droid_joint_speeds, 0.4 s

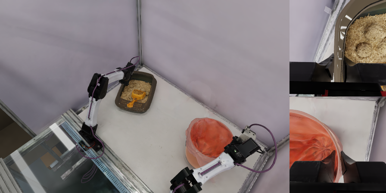R joints -19 104 100 -46 -23 -16, 454 -398 224, 70 18 -69, 15 -98 -10, 14. L joints 13 124 96 -34 -25 -4, 460 483 60, 32 51 -80, 46 -82 -34, 20. Camera -155 -346 1200, 44 42 -79, 69 -72 0

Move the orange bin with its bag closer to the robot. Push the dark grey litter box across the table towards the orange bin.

[0.22, -0.44, -0.49, 0.11, 0.16, 0.17, 0.89, -0.04, -0.03, -0.03, -0.01, 0.00, -0.05, 0.83]
